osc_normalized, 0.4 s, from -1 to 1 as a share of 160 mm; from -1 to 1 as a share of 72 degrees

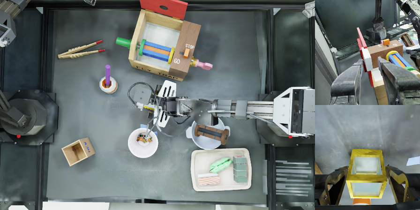R 55 13 34, 11 41 -90, -96 27 0, 64. L 350 79 261, -40 -91 -3, -90 40 -16, 22. Camera -8 -1 910, 6 0 -100, 1 -100 0

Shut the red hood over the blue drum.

[0.000, 0.001, -0.006, 0.000, 0.000, 0.000, -1.00, -0.143, 0.039, -0.051, -0.063, -0.211, -0.002, 0.34]
